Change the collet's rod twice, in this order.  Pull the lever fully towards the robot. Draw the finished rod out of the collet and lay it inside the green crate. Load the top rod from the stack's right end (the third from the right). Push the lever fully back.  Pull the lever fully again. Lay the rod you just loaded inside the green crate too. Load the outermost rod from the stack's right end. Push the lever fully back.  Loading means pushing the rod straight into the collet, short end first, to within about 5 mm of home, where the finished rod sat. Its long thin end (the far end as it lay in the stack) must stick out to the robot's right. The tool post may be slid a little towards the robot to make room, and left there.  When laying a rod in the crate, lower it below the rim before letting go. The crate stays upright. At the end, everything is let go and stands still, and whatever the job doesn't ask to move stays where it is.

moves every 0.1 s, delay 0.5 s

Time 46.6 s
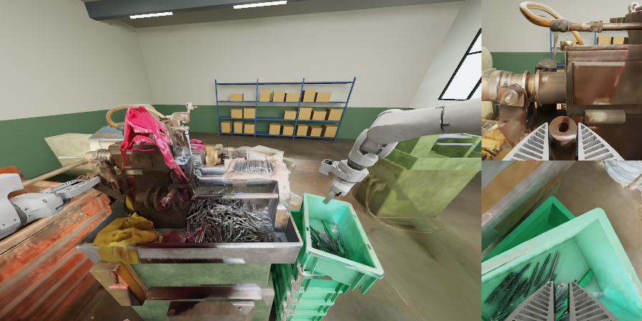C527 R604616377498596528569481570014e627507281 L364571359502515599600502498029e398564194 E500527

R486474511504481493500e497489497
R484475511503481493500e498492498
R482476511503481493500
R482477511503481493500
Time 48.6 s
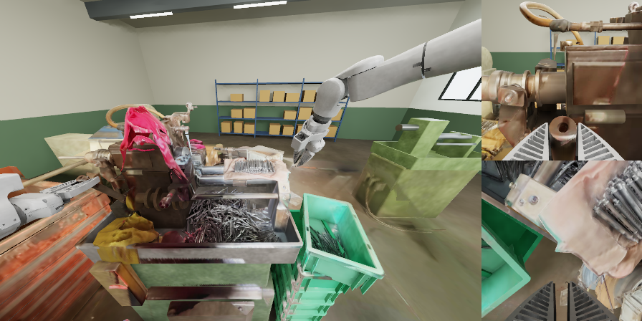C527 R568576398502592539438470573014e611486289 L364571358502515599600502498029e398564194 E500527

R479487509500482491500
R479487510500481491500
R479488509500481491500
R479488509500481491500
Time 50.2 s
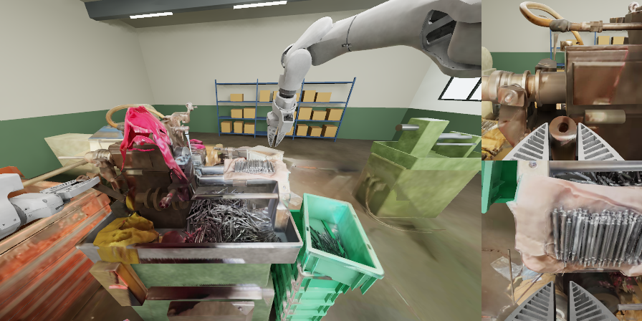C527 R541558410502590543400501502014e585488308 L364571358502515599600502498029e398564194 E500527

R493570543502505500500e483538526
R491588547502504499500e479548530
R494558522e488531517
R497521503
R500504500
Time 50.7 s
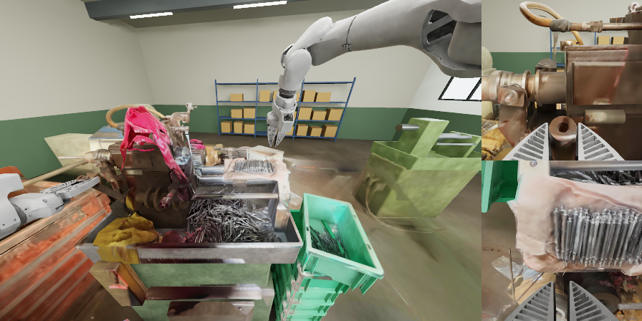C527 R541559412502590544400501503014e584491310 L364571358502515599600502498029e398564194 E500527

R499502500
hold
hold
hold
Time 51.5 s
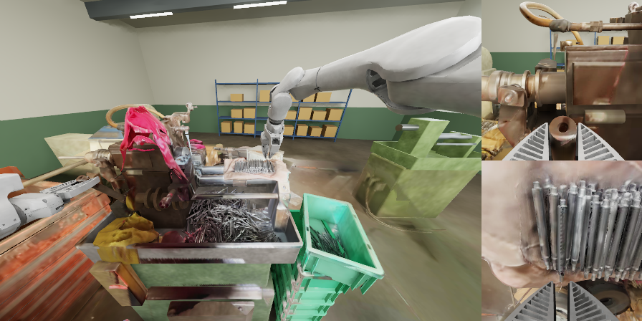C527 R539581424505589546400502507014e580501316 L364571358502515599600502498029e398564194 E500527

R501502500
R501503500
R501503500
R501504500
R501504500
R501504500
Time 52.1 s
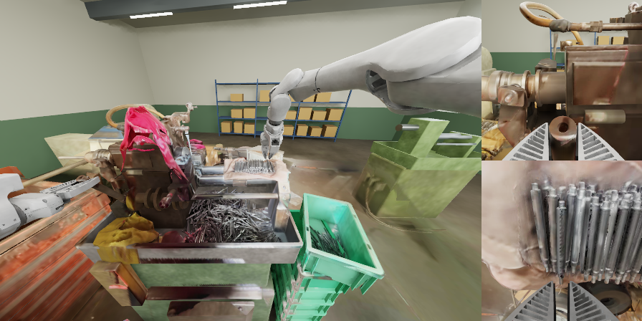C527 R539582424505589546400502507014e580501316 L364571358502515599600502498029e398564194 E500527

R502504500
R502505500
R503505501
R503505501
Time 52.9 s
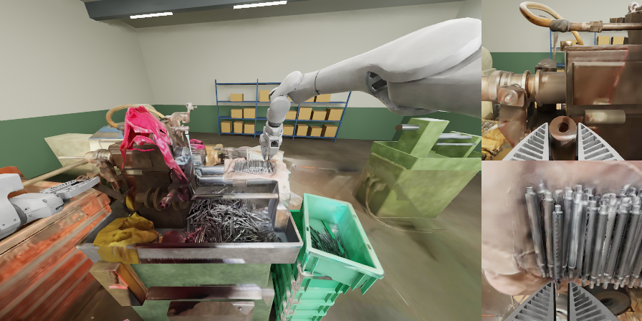C527 R538584424505589546400502507014e580501317 L364571358502515599600502498029e398564194 E500527

R503501501
R503501500
R502501500
hold
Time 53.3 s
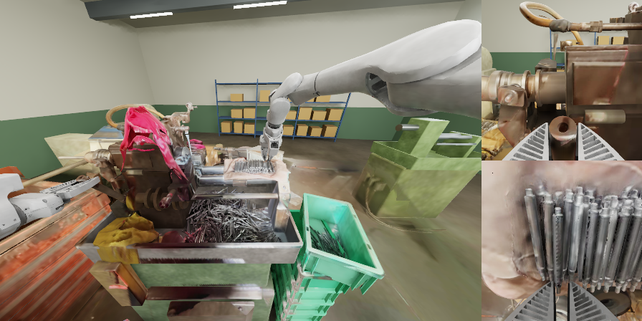C527 R538585424505589546400502507014e580501317 L364571358502515599600502498029e398564194 E500527

hold
hold
R501500500500501500487
R500500500500501500487
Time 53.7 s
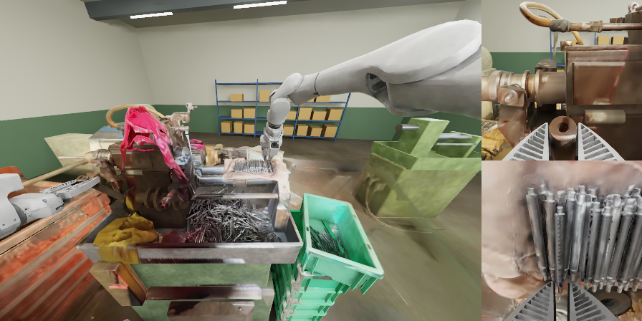C527 R539585424505589546400502508014e580502317 L364571358502515599600502498029e398564194 E500527

hold
hold
hold
hold
hold
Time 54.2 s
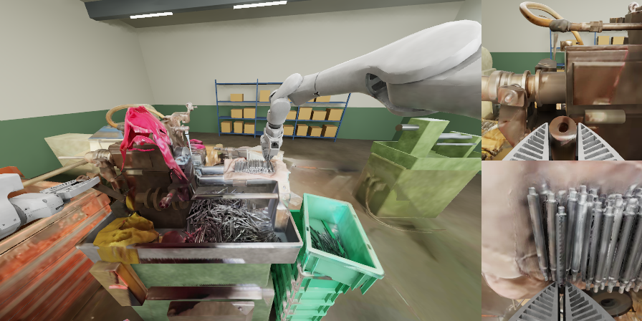C527 R539585424505589546400502508004e580502317 L364571358502515599600502498029e398564194 E500527

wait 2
R500490500
R500480500
R495478494499505506497
R489481488498510511497
R490483487498513513497
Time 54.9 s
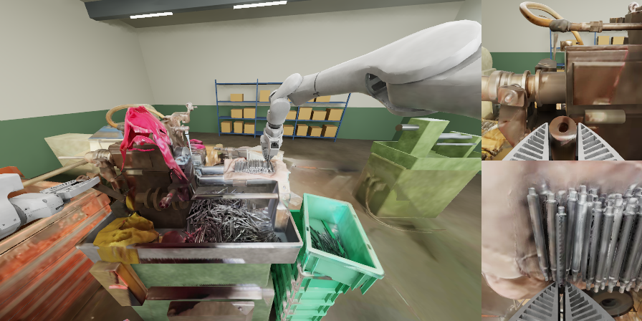C527 R539585424506589546400502508004e580501316 L364571358502515599600502498029e398564194 E500527

R490483487498514514497
R490483487498514514497
R491483487498514513497
R490482487498513513497
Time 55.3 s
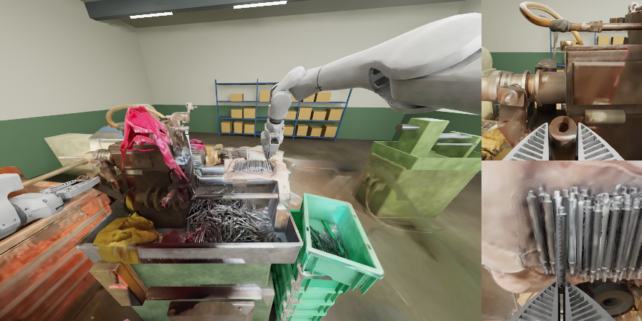C527 R538580421503590543401495516004e582499315 L364571358502515599600502498029e398564194 E500527

R490482487498513513497
R490482487497514513497
R490482487497514514497
R490482487498514514497
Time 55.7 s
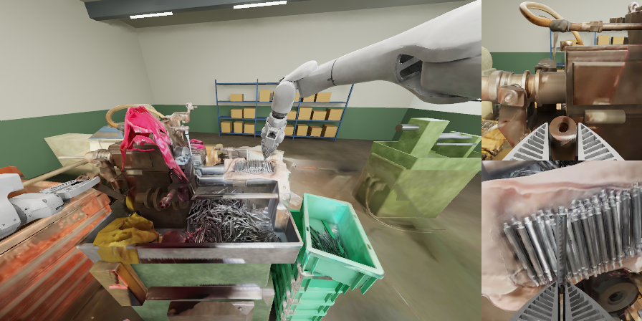C527 R534575415494592540409478536004e588496311 L364571358502515599600502498029e398564194 E500527

R490482487498514513497
R490482487498513513497
R490482487499513513497
R490482487499514514497
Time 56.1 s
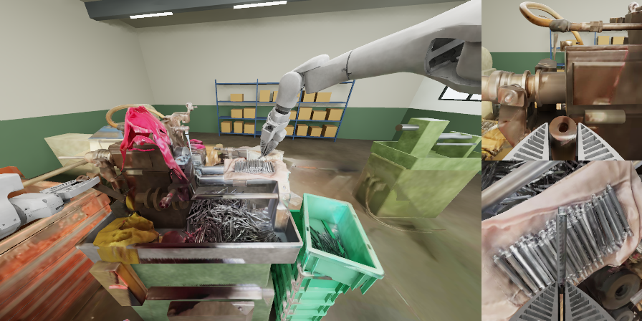C527 R530570409484592537423465554004e594492307 L364571358502515599600502498029e398564194 E500527

R490481487498514514497
R490481487498514513497
R490481487498514513497
R490482487498513513497
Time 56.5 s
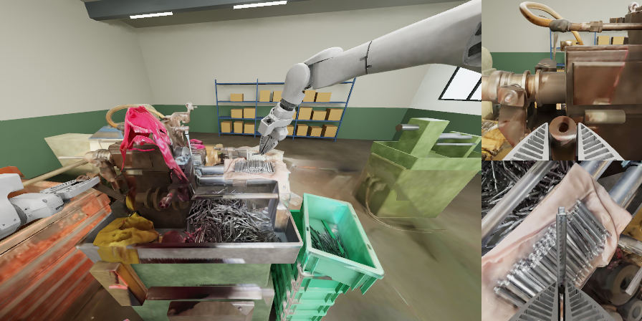C527 R526566403475589537443455569004e601490302 L364571358502515599600502498029e398564194 E500527

R491482488498513513497
R491482487498514513497
R491482487498514513497
R491482487498514513497
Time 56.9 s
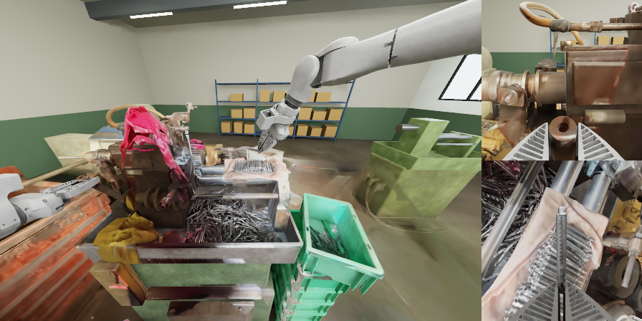C527 R522561397466586539467450580004e606488296 L364571358502515599600502498029e398564194 E500527

R491483487498513513497
R492483486498513512497
R492483486498514513497
R492483487498514513497
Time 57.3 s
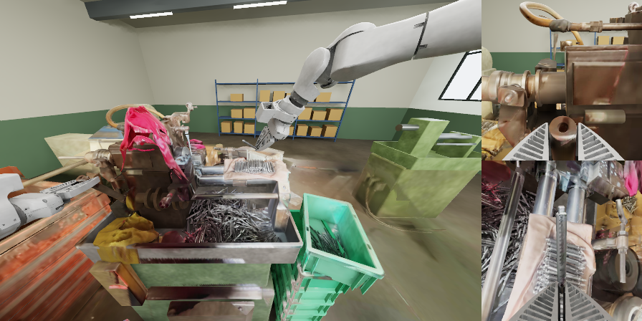C527 R519555392459580543493450586004e610488291 L364571358502515599600502498029e398564194 E500527

R493484487498513512497
R496488493500508507497
R499493498501502502497
R499495501
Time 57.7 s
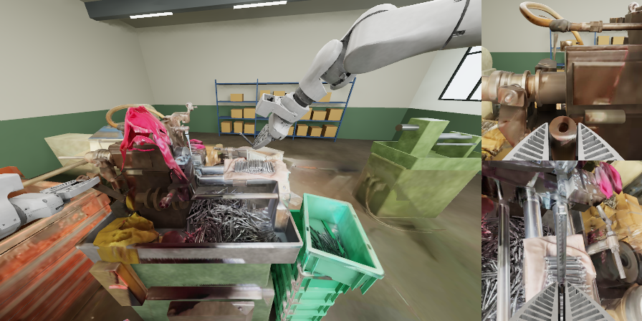C527 R515550386453574548519455587004e614489288 L364571358502515599600502498029e398564194 E500527

R499495501
R499494502
R499495502
R500496502
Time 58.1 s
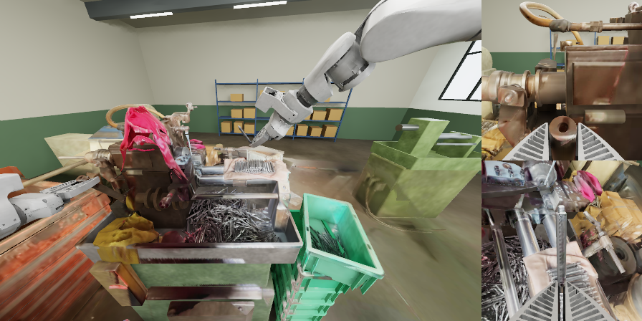C527 R513547382452570552534460585004e616490285 L364571358502515599600502498029e398564194 E500527

R500497502
R500498501
hold
hold
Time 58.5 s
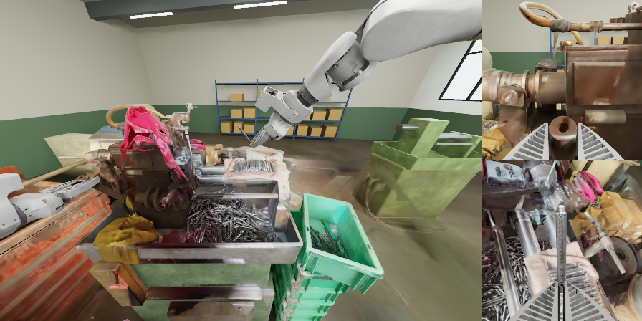C527 R513547382451570552534460585004e616490285 L364571358502515599600502498029e398564194 E500527

L499501500500499499517
L499501500500499499517
L499501500500500499516
L502500500
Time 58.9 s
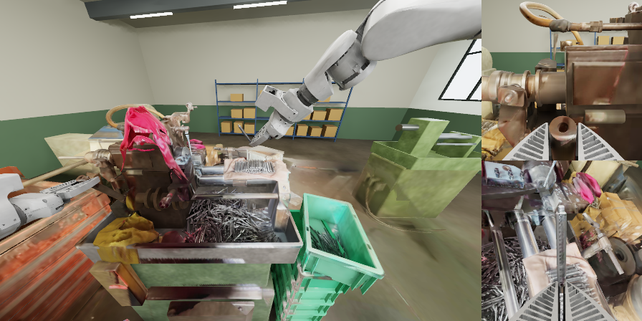C527 R513546382451570552534460585004e616490285 L364571358502515599600502498029e398564194 E500527

L502499501
L502498501
L502499501
hold
hold
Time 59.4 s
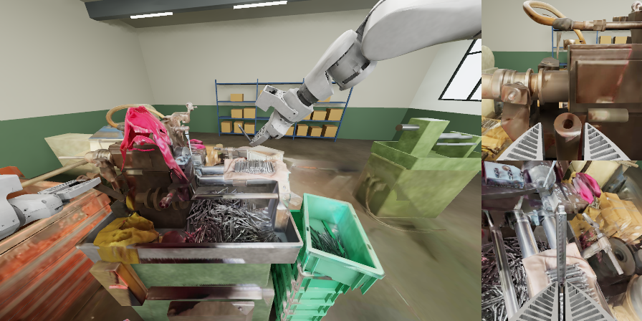C527 R513546382451570553534460585004e616490285 L363572358501515599600501498043e398564194 E500527

L501488485
L501478470
L500478462
L500481461
L500481461
L500481461
L500491476
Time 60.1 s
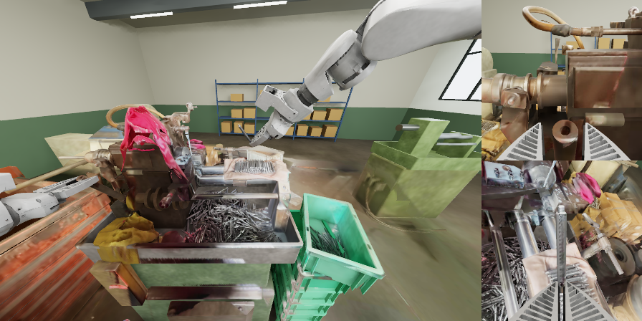C527 R513546382451570552534460585004e616490285 L364565353502514599600501498043e401562191 E500527

L500501491
L501502498
hold
hold
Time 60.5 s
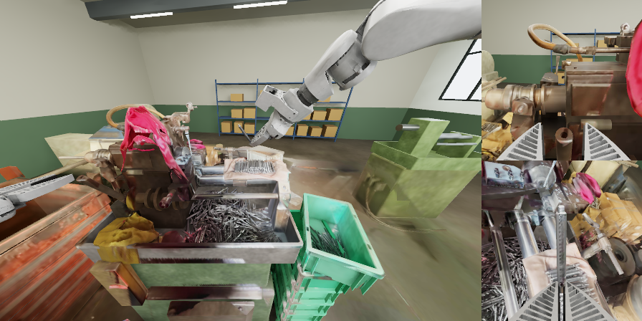C527 R513546382451570552534460585004e616490285 L364555338502514599600501498043e407558182 E500527

hold
hold
L502506500e501500499
L509520501498502500500e502499498
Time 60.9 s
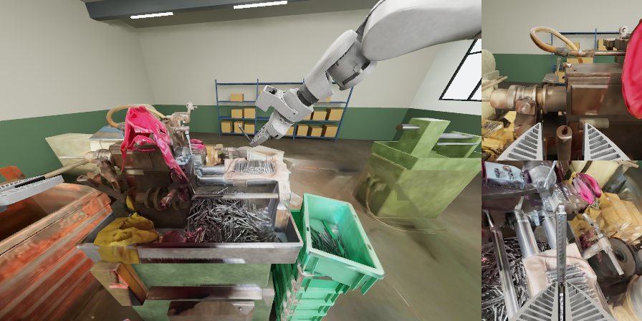C527 R513546382451570553534460585004e616490285 L364555336502515599600501498043e409557180 E500527

L519539502495504499500e503499498
L530556501494506498500e504498496
L543568497493509497500e507498494
L556575490493511496500e509497493
L568577484493512495500e512497491
L579573476494513495500e514496490
L588564470495514494500e516496489
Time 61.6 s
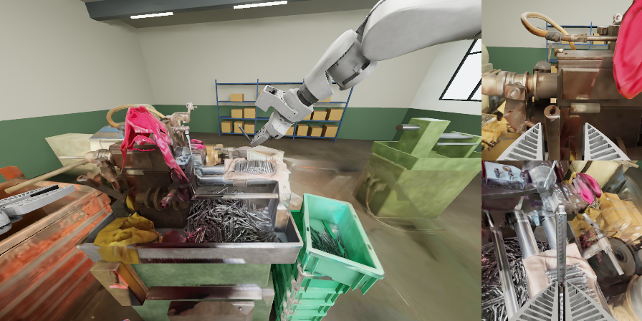C527 R513546382451570553534460585004e616490285 L372570337508520598600498492043e411556179 E500527

L593553465496514493500e517496489
L594540463498514492500e518496490
L590526464500513492500e518495490
L580515467501511493500e517495491
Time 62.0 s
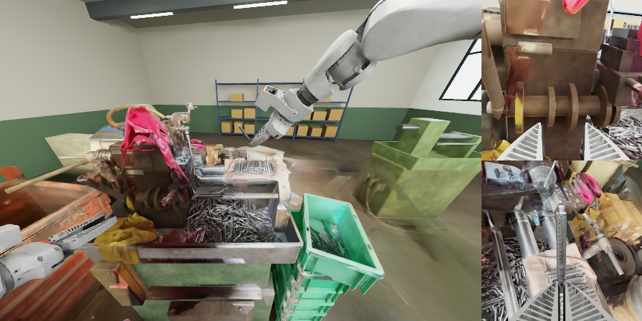C527 R513546382451570553534460585004e616490285 L400601331527528592596489475043e415556176 E500527

L566506472501508494500e516495492
L550501479501506495500e513495494
L530499487501504497500e507497496
L512499495e503498498
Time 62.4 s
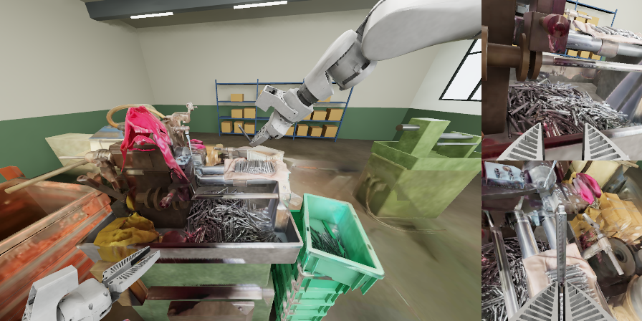C527 R513546382451570553534460585004e616490285 L439619316548527583587477457043e421554172 E500527

L503500498
hold
hold
hold
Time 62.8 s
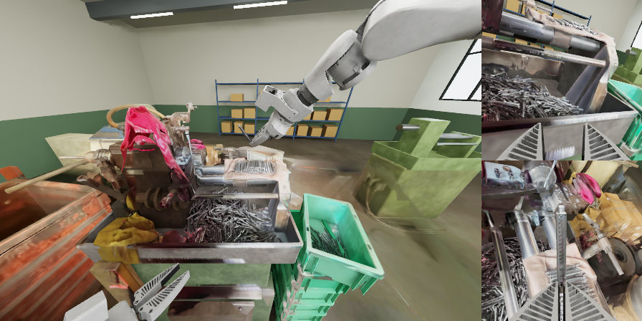C527 R513546382451570553534460585004e616490285 L460620307558522579581472449043e426553170 E500527

L503499506501499500500e501504501
L508491523504497498500e500516506
L513479547509495496500e498533513
L521465566513494493500e497549523
L527450579516493491500e496559533
L532435584517492490500e496564543
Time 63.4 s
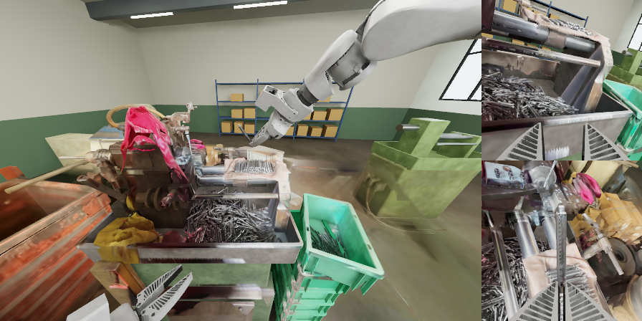C527 R513546382451570553534460585004e616490285 L461620307558521579581471448043e426556170 E500527

L536422581517493488500e497564553
L539412573517494488500e498561562
L539407562516496489500e498555568
L539406548515497489500e499546571
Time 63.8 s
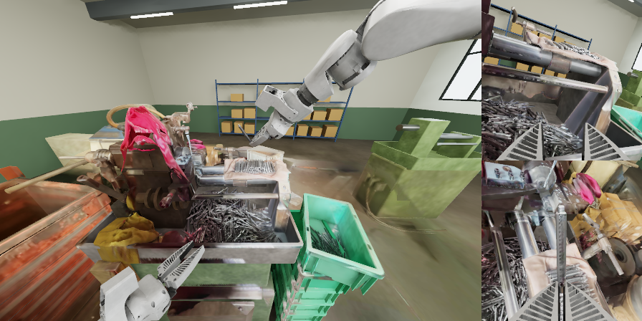C527 R513546382451570553534460585004e616490285 L469608330551504586583470452043e426570179 E500527

L538411534513498490500e499536570
L533421522511499493500e499526565
L528434513509500495500e499518556
L521451507506500496500e500511543
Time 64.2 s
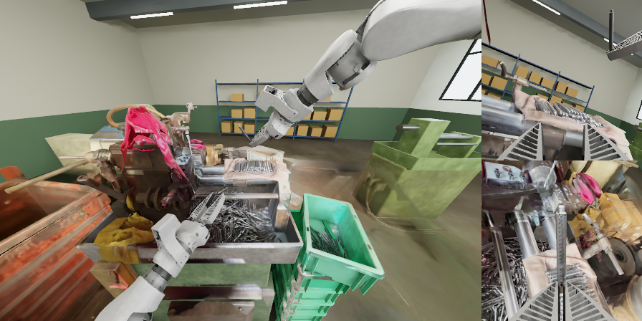C527 R513546382451570553534460585004e616490285 L484577359541477588581465453043e426592199 E500527

L512470503504500498500e500506527
L505487501e499502512
L501496501
hold
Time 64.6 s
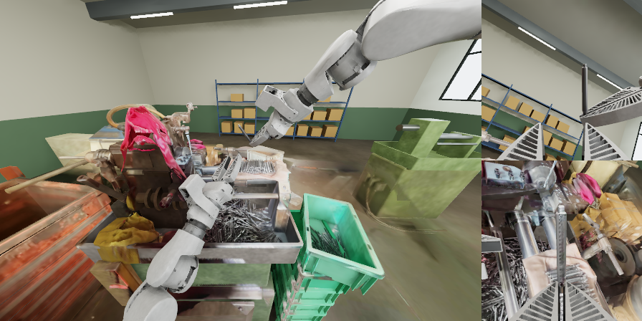C527 R513546382451570553534460585004e616490285 L498547368536461585577462450043e426604222 E500527

hold
hold
hold
hold
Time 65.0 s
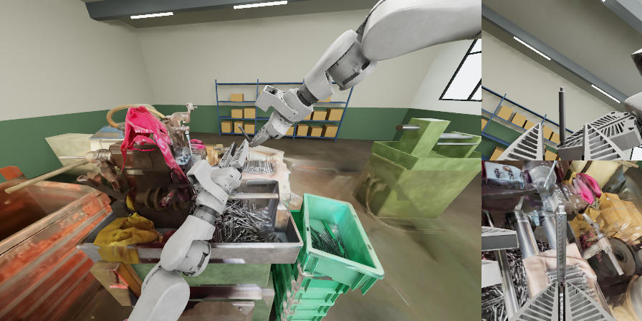C527 R513546382451570553534460585004e616490285 L502539369535457583577462448043e426607230 E500527

hold
L503498509e503503511
L508491528499500499500e512508533
L514483541499501497500e520510551
L514479535500502497500e518507546
L508486517e510503525
L502495505
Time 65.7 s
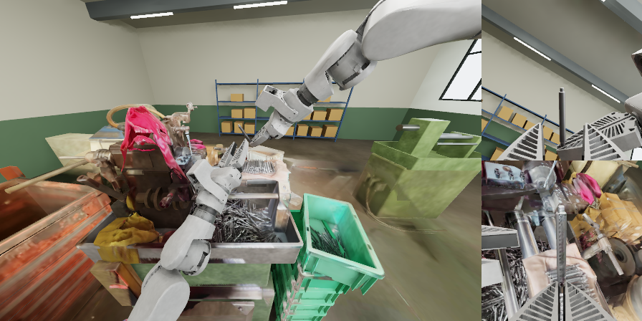C527 R513546382451570553534460585004e616490285 L502539370535457583577462448043e428607234 E500527

L501501502
L501502501
L501502501
L501502501
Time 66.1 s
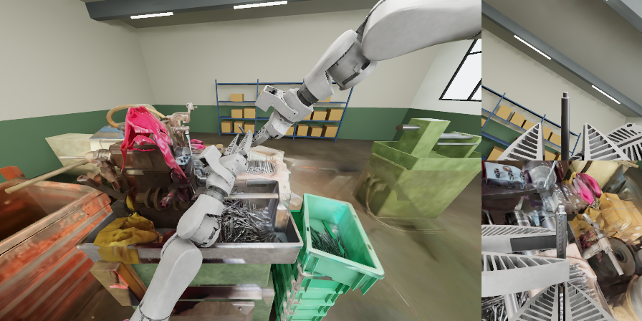C527 R513546382451570553534460585004e616490285 L506533382535457583575460448043e432610246 E500527

L500502501
hold
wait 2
L500501500500500500460
L500501500500500500460
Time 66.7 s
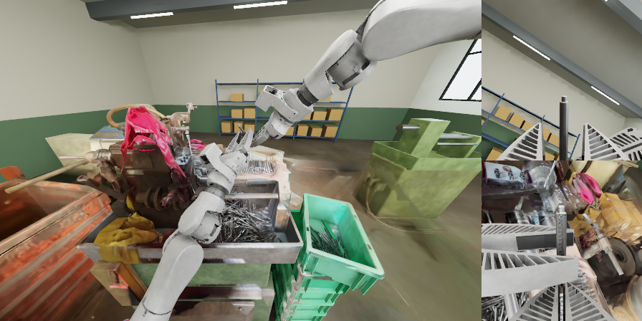C527 R513546382451570553534460585004e616490285 L506533382535457583575460447043e433610247 E500527

L500500500500500500475
L500500500500500500492
L500500500500500500492
L500500500500500500492
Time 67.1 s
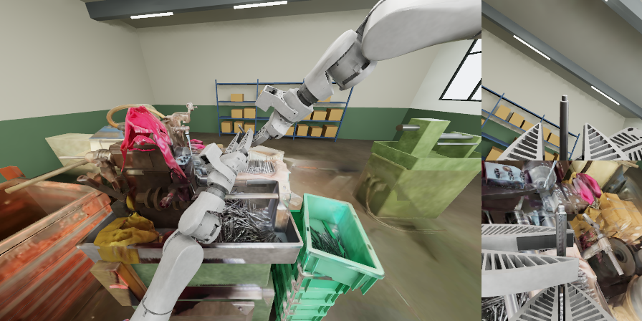C527 R513546382451570553534460585004e616490285 L506533382535457583575460447025e433610247 E500527

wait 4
R500500500500500500522
R500500500500500500522
R500500500500500500518
hold
hold
hold
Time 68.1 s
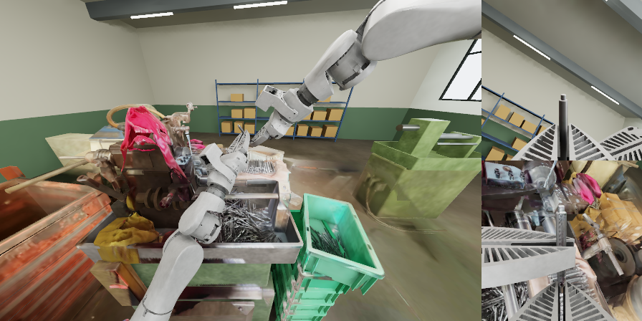C527 R513546382451570553534460585008e616490285 L507533382535457583575460447008e433610247 E500527

hold
hold
hold
R509486490
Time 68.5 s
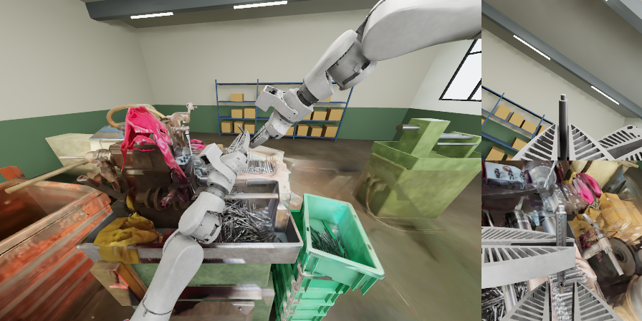C527 R513546382451570553534460585025e617489284 L507533382535457583575460447008e433610247 E500527

R518473480
R510464480
R497460485
R494476491
R499493497
R501502498
R501502499
R501502499
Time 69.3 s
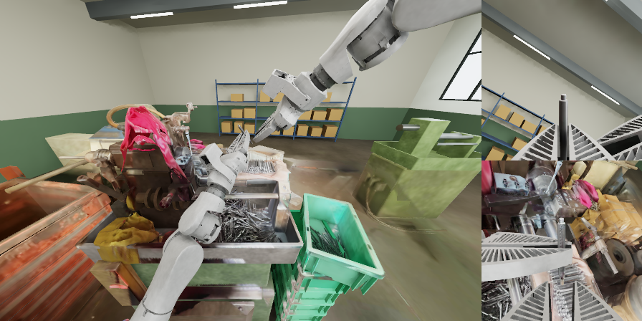C527 R515533375451569553534460585025e618487279 L507533382535457583575460447008e433610247 E500527

hold
hold
hold
L500500500492509482492
L500500500485518463492
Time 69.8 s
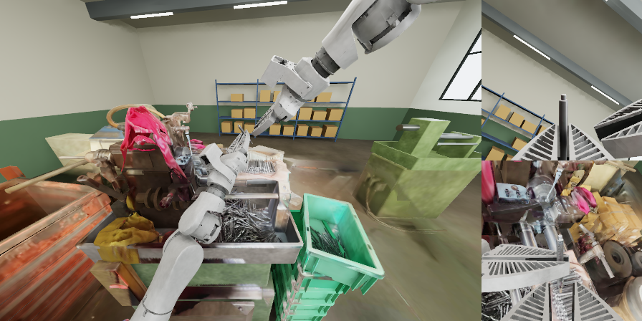C527 R515531375451569553534459585025e617484279 L507533382535457583575460447008e434610246 E500527

L498498500483521456492
L497500501483521456492
L498500501483521456492
L498500501482522456492
L498502502482522456492
L498501501482521456492e516499495
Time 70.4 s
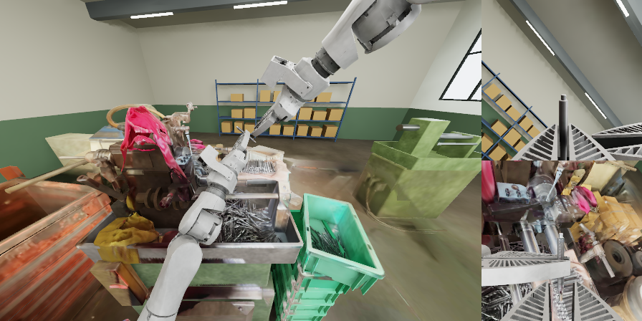C527 R515531375451570553534459585025e617484279 L507533382535457583539426445008e441611243 E500527

L498502502489512475492e503500499
L499504502496503494492
hold
hold
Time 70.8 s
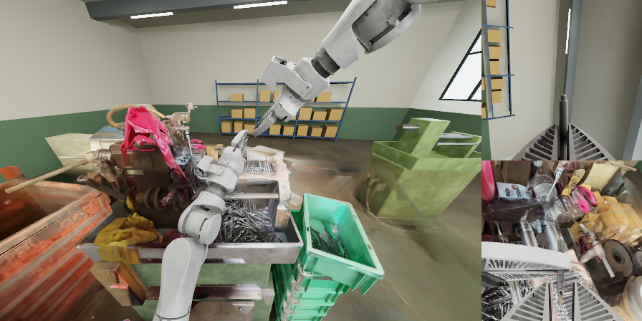C527 R515531375451570553534459585025e617484279 L507533382535457583470411466008e453612238 E500527

hold
hold
R500500500500500500476
R500500500500500500476
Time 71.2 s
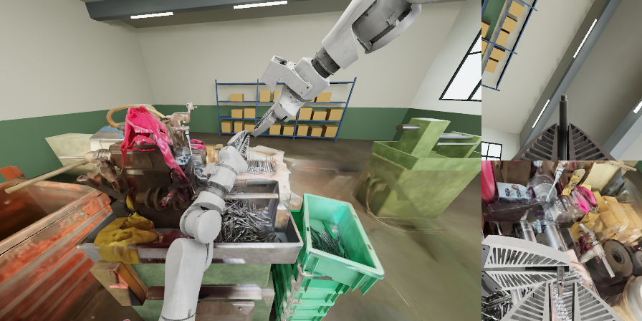C527 R515531375451570553534459585025e617484279 L507534382535457584448417479008e456611237 E500527

R500500500500500500493
hold
hold
hold
hold
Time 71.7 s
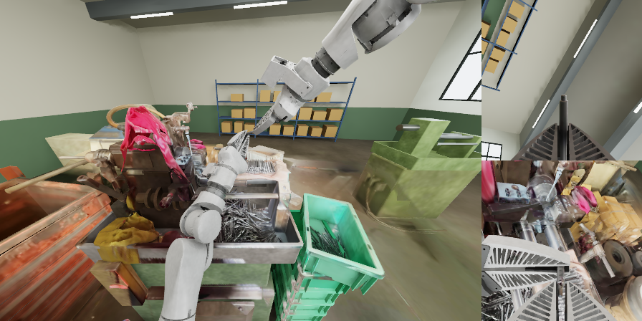C527 R515532374451570552534460585004e617484279 L507534382535458584448417480008e456611237 E500527

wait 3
L499500501500500500540
L499500501500500500540
L501499500500500500540
L502499499501500500518
L502499499501500500509
L502500500
L503501500
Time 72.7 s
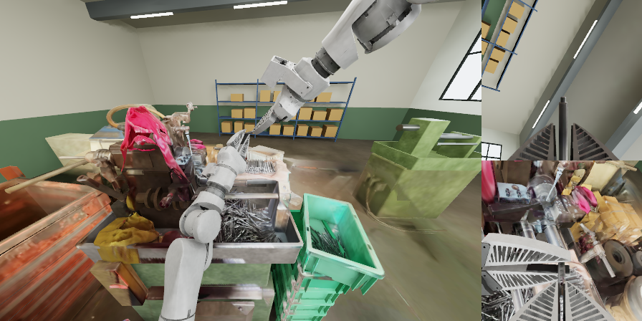C527 R515531374451570553534460585004e617484279 L507534383534458584448417480041e456611237 E500527

L502500500
hold
hold
hold
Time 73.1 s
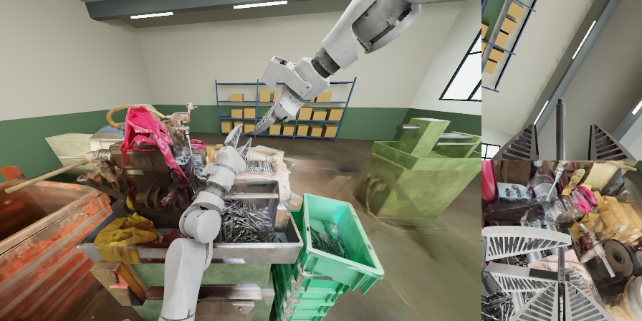C527 R515531374451570553534460585004e617484279 L506534382534457584447418479058e456611237 E500527

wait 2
L501505488e498499486
L502512462e492494455
L503515441e488486431
L502514449e489484438
L500510475e494490467
L499505493
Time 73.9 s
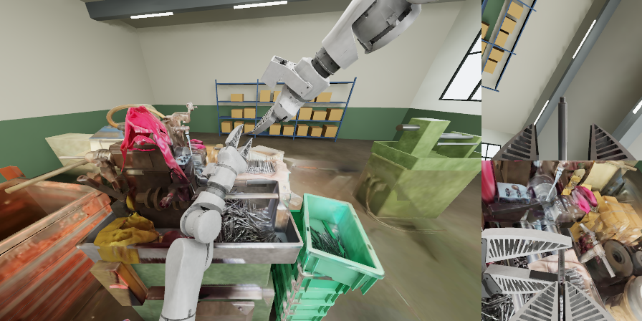C527 R515531374451570553534460585004e617484279 L507534381534457583448418478058e455610232 E500527

hold
hold
hold
hold
